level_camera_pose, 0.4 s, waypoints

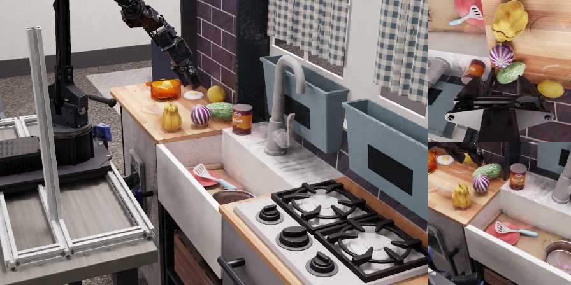R -56 449 1359, 51 86 0, -38 22 90, 53. Camera 697, 0 41 91, 100 0 0
R486612590551586500462522590053

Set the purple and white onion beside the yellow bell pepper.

done
